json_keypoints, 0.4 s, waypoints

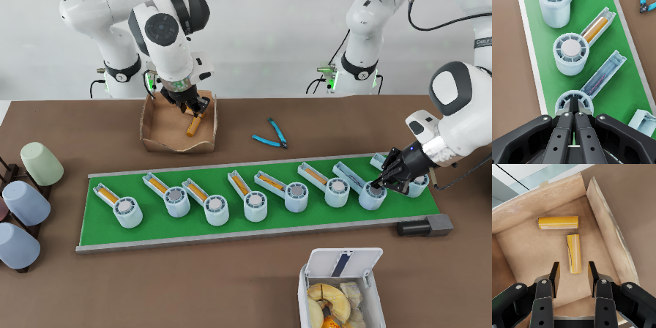R 283 -161 95, -27 6 -96, 40 92 -5, 37. L 555 313 108, -8 -43 -90, -98 17 0, 0. Camera 1055 -47 880, -59 4 -80, 4 100 2
{"right": {"points": [315.8, -168.0, 209.9, 271.9, -186.9, 96.2, 294.7, -134.6, 93.1]}, "left": {"points": [564.2, 365.3, 215.9, 544.6, 314.9, 108.3, 564.7, 311.4, 108.3]}}

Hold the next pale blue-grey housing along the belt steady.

{"right": {"points": [309.3, -172.8, 171.4, 268.5, -188.6, 56.1, 288.5, -135.2, 55.8]}, "left": {"points": [564.3, 365.6, 216.0, 544.8, 315.1, 108.5, 564.6, 311.6, 108.4]}}
